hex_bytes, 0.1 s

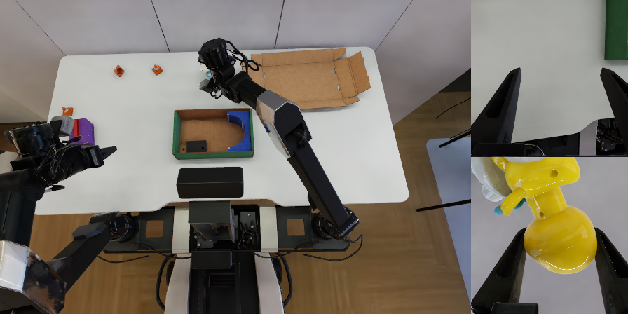R -72 686 588, -23 40 89, -85 -52 2, 56. L -356 647 230, 19 80 57, 97 -25 3, 72. Camera 820, 0 95 31, 100 0 0

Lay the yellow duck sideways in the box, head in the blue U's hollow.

7E482576C8198858B5D8A8008008008008008003EC
